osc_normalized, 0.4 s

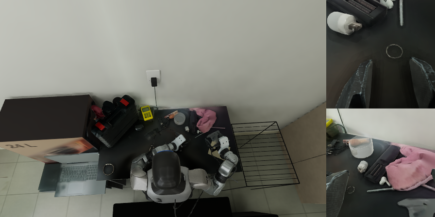R 235 -279 158, 88 38 -27, 38 -92 -6, 82. L 262 -132 18, 43 -75 -50, -86 -51 1, 35. Camera -84 9 1178, 46 -1 -89, -5 -100 -2

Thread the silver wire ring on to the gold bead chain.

[0.000, 0.000, 0.000, 0.000, 0.000, 0.000, -1.00, 0.001, -0.004, 0.005, -0.004, -0.003, 0.005, 0.15]
